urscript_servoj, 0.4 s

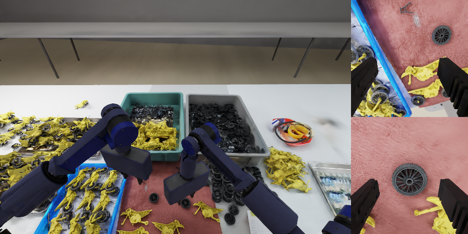R joints -4 100 49 -63 23 104 13, 615 -34 39, 0 1 -100, 50 -87 -1, 49. L joints -11 97 -40 -70 -43 114 -35, 641 149 124, 1 -1 -100, -34 -94 0, 51. Base. Camera 326 0 653, 78 1 -63, 1 -100 0
servoj([-0.0701, 1.7463, 0.8544, -1.1024, 0.4096, 1.8151, 0.2265]) # right
rq_move(103) # right
servoj([-0.1933, 1.6984, -0.7054, -1.2214, -0.7526, 1.9821, -0.6188]) # left
rq_move(96) # left
set_base([0.000, 0.000, 0.0000])

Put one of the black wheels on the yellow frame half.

servoj([-0.0966, 1.7404, 0.8444, -1.0822, 0.3999, 1.7739, 0.2207]) # right
rq_move(100) # left
